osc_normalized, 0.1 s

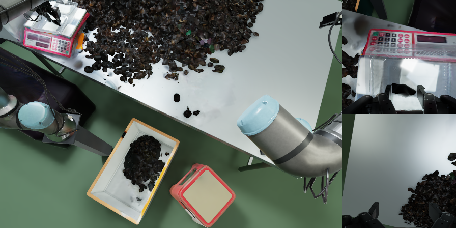R 375 -616 422, 47 2 -88, -2 100 1, 88. L 582 674 148, -1 0 -100, 14 99 0, 50. Camera -234 -26 1009, 33 1 -94, 7 -100 1

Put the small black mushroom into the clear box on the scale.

[0.000, 0.000, 0.000, 0.000, 0.000, 0.000, -1.00, 0.003, -0.001, 0.044, 0.000, 0.000, 0.000, -0.30]
